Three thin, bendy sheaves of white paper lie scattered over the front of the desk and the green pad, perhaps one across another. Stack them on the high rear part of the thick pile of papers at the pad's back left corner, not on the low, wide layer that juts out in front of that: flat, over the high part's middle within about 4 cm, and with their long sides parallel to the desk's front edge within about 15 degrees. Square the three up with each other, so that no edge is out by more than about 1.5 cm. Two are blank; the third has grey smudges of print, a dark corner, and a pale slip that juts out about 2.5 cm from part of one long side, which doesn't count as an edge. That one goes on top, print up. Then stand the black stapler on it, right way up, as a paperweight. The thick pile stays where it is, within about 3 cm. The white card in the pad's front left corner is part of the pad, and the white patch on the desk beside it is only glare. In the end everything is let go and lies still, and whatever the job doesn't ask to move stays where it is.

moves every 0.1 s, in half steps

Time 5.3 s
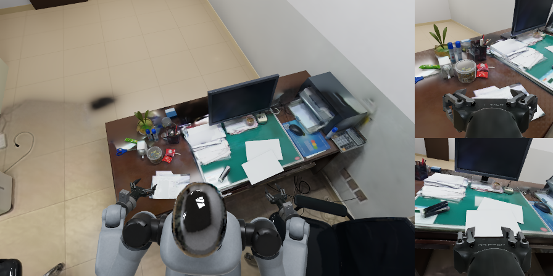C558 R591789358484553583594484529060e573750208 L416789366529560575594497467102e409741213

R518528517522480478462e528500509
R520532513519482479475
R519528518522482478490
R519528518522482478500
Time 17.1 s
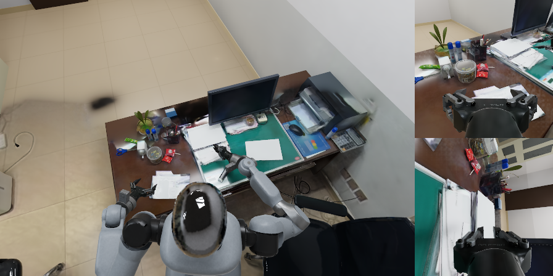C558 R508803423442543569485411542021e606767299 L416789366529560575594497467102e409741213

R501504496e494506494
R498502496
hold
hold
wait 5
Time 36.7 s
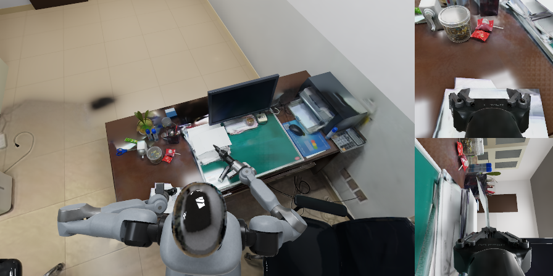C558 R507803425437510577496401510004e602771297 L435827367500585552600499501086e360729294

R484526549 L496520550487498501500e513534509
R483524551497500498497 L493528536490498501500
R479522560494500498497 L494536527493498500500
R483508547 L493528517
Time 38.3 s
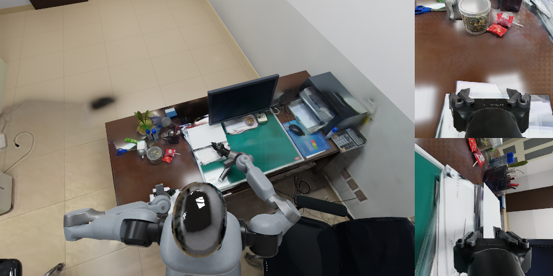C558 R505811432440542568485411542022e599770306 L430829362490584553598500520086e362736290

R510478471 L511474473511502502500
R513462463 L511464462515502503500
R518438447 L513442448528500504500
R512450465 L517472446513502502500
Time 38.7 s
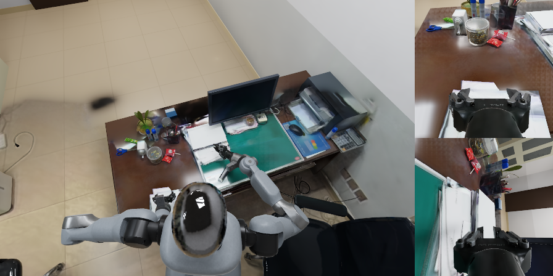C558 R508802424440542568485410542022e605767300 L432819354487575565598500519086e362736286

R499482487 L511498476e502506482
R499504497 Le501504488
R501504498
R501504498
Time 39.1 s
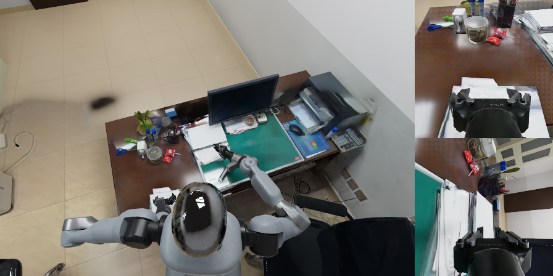C558 R508801423439542568485410542022e607766299 L433819353488575565598500519086e362736284

R501504498
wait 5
R531498494 L503502492501500488460
R559496487 L506502484502500479460
R574494487 L500502478502500479460
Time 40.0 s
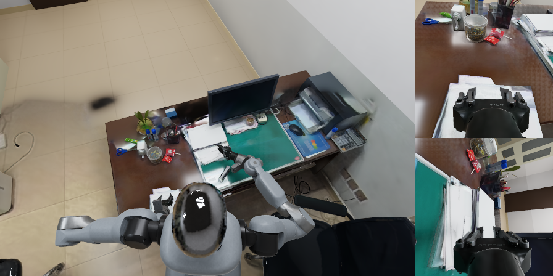C558 R516801421440542568485411542022e611764296 L434820351496575566598489519050e359730285

R545494489 L501502484502502487470
R545494489 L499504483502502487482
R556490484 L503504481502500479492
R575492485 L499508476501502481500
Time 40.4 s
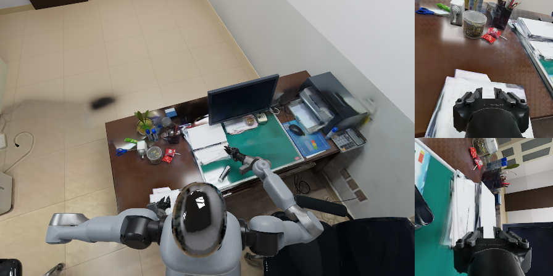C558 R528800418440542568485411542022e617759291 L436820348507573568595475517027e357720286

R548494489 L498506482501502488500
R545494489 L496506481499500487500
R556492484e519480472 L502504479501500481500
R574492487e524474468 L498506477502502479500
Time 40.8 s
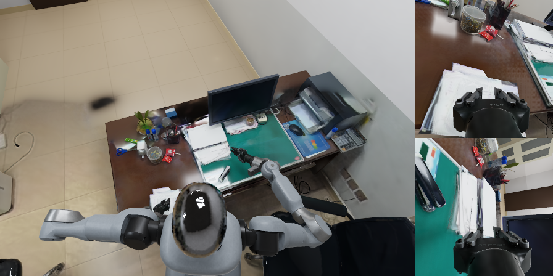C558 R539799415439542567485410542022e622754286 L437821345518570569591462515027e356713288

R550496493 L495508482501502488500
R552496491 L495508482501500488500
R559492484 L502504479502500479500
R577494486 L498508474502502479500
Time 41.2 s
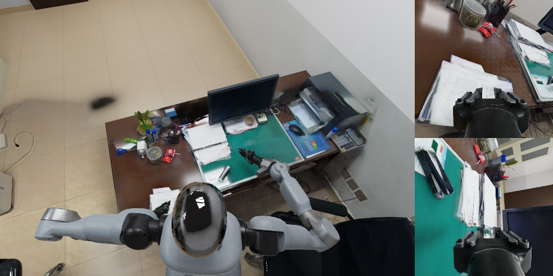C558 R549797413439542568485410542022e625749282 L439822342526568569587452514027e355710287

R549496492 L494504487502500487500
R547492491 L492506483503500485500e501490460
R555482486 L499506480504500479500
R573480488 L495512475502500479500
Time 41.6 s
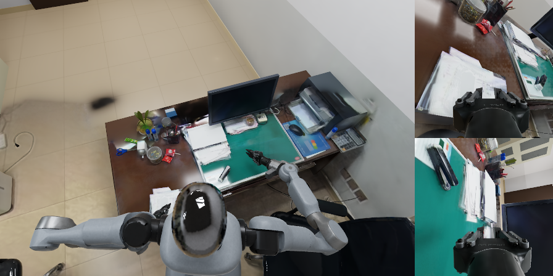C558 R561795410439542568485410542022e630741278 L441823338538560570577438512027e355708278

R568476488 L498510477503502478500
R568472485 L499510476503502478500
R564472487 L495512475502500479500e511508423
R538486494 L498512470503500473500e518516394
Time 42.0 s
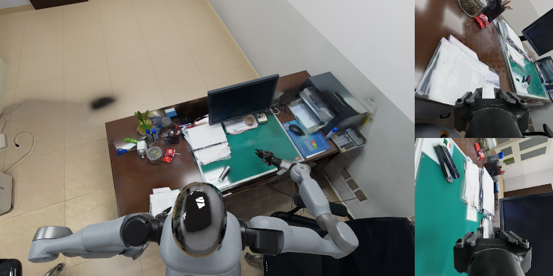C558 R574790407440542568485410542022e633733275 L444824333550550571564424509027e357710268

R513496499 L496514466504500469500
L496518463504502469500
L498518463505502467500e533542421
L499520461503500466500e537550426
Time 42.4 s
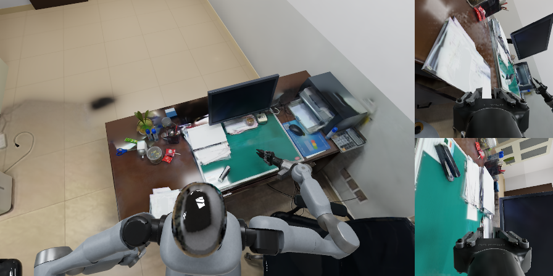C558 R575790407440542568485411542022e634732275 L447825325562532571541409505027e362718252

L497518464502500468500
L498524470504502469500
Re504486505 L499532476505502467500
Re506486506 L495544489502502468500
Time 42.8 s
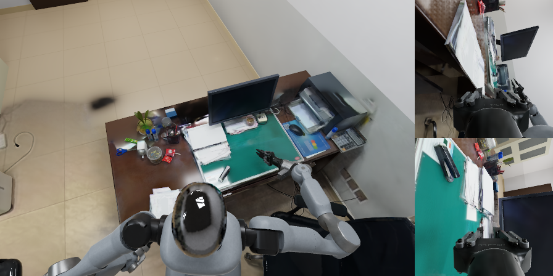C558 R574789407439542568485410542022e634731275 L449828320569511571515401501027e370732244

L491552499503502471500
L488544514502500479500e544576498
L489538524500500486500e534558503
L487520537500500493500
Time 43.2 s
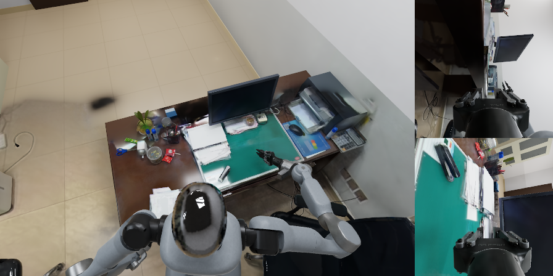C558 R574789407440542568485411542022e634730276 L449835324571499571499400499027e378746244

L488512547
L492504531
L495500518
Re504488505 L498502506500500500473
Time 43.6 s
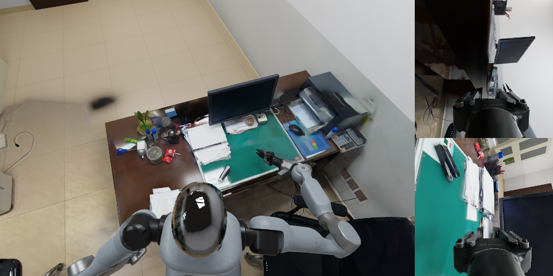C558 R574789407440542568485410542022e634730276 L448836329571499571500400500022e378747246

Re504490505 L499500504500500500473e506504494
L499500502500500500484
hold
hold
